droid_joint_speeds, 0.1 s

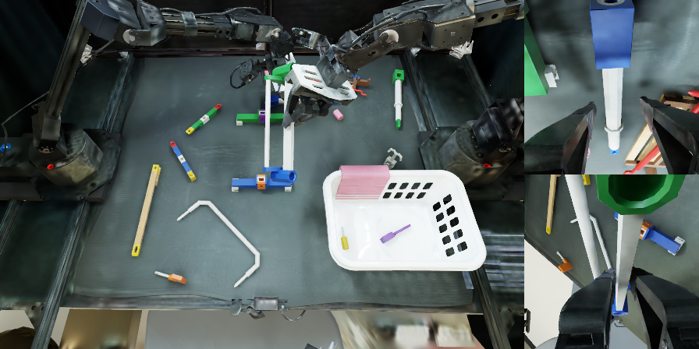R joints -2 -10 25 9 38 63, -19 -42 204, -8 59 -80, 34 -74 -58, 8. L joints 25 43 -23 -6 56 -155, 219 -75 26, 1 -25 -97, 100 3 1, 38. Camera -399 -5 674, 50 2 -87, 1 -100 -2

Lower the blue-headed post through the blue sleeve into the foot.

[0.00, 0.00, 0.00, 0.00, 0.00, 0.00, 1.00, 0.00, 0.01, -0.01, 0.00, 0.00, 0.00, 0.39]
